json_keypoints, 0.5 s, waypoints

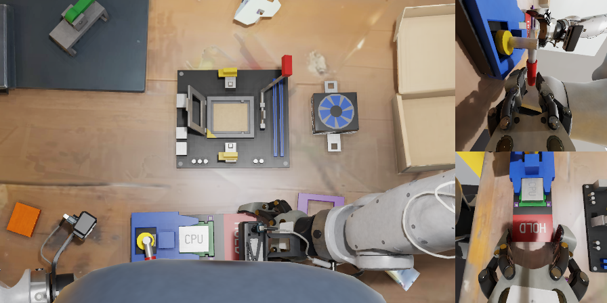R 220 -34 19, -7 77 -64, 100 9 0, 87. L 141 111 66, 17 -96 -23, 7 -23 97, 16. Camera 197 -6 1036, 16 1 -99, 6 -100 0
{"right": {"points": [228.1, -126.1, 95.7, 166.8, -38.8, 18.8, 273.8, -29.3, 19.3]}, "left": {"points": [120.9, 225.9, 94.1, 142.4, 106.9, 83.5, 140.0, 115.1, 48.4]}}

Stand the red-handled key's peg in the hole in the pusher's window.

{"right": {"points": [227.9, -126.1, 95.7, 186.9, -37.0, 18.9, 253.6, -31.1, 19.2]}, "left": {"points": [120.0, 225.7, 88.4, 142.7, 105.4, 84.4, 139.4, 116.7, 36.0]}}
